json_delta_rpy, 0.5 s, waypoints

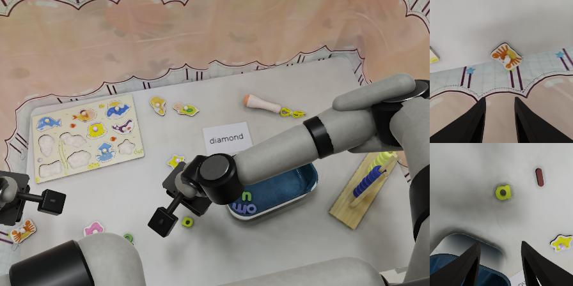R 281 55 111, 1 0 -100, 76 65 1, 41. L 343 433 123, 5 28 -96, -96 27 3, 28. Camera 19 69 871, 45 -11 -88, -23 -97 0

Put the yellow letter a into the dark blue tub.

{"right": {"position": {"x": -8.3, "y": 24.1, "z": -62.5}, "rotation": {"roll": 0.2, "pitch": 0.9, "yaw": 12.1}}, "left": {"position": {"x": -7.9, "y": 15.5, "z": -68.8}, "rotation": {"roll": 3.0, "pitch": -2.5, "yaw": 12.9}, "grip": 0.32}}
